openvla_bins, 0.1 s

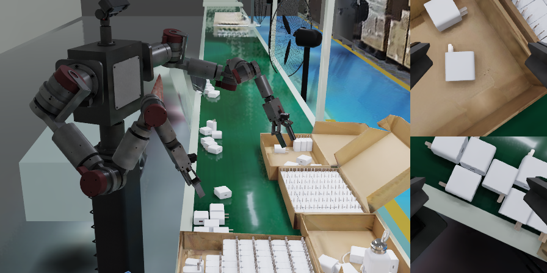R -28 181 1611, 38 79 47, 41 32 -86, 82. L 352 33 2024, 41 91 5, -55 29 -79, 81. Camera 857, 0 -94 -34

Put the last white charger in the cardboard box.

128 128 128 128 128 128 254 90 152 100 131 146 137 255
